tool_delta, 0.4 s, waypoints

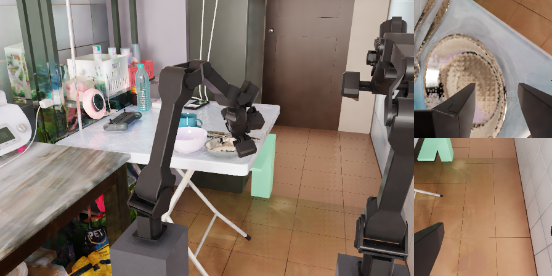R 444 242 956, 22 63 74, 96 1 -29, 86. L 109 451 1195, 11 78 62, 29 57 -77, 34. Camera 531, 0 34 94, 100 0 0

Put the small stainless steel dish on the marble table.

R500500500500500500500 L474509512500500500501
